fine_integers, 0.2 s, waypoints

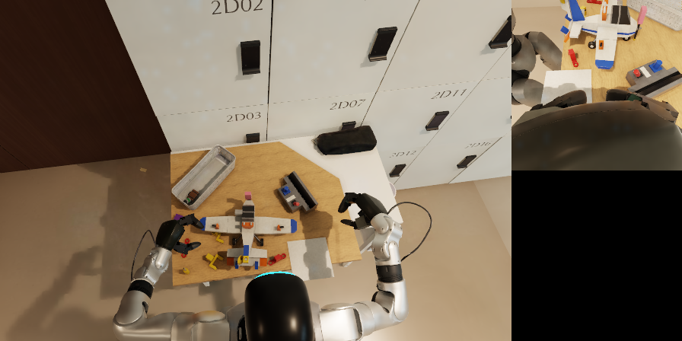R 292 -234 188, -1 77 -64, 100 1 0, 21, tips -29 69 129, -28 96 125, -56 43 54. L 281 192 134, 7 -76 -64, 94 -16 30, 38, tips 8 61 131, 5 104 133, 43 42 58. Camera -32 39 1115, 47 -3 -88, -7 -100 0
29175,-23393,18839,-16926,-17056,-7857,2076,-2876,6944,12946,-2754,9648,12480,-5607,4261,5359,28079,19229,13406,18829,13763,-5554,3756,786,6074,13090,482,10435,13312,4324,4152,5826

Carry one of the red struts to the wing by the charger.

28398,-25733,19440,-17105,-16986,-7892,2685,-2864,7016,12929,-2733,9581,12461,-5607,4261,5358,28109,21407,11924,20224,15357,-4577,4389,774,6147,13080,466,10360,13298,4324,4152,5824
